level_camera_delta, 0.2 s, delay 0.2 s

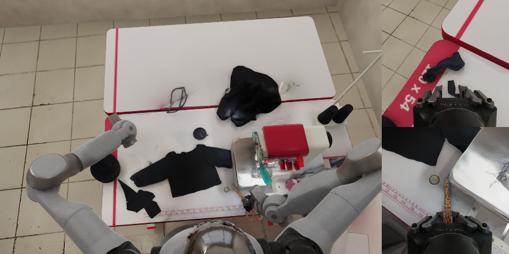R 222 1311 201, -21 94 27, 79 0 62, 17. L -347 1312 523, -25 90 37, 82 0 57, 34. Camera 1326, -1 92 39, 100 1 0

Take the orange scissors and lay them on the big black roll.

R438444496500465500483 L547436452503530499501
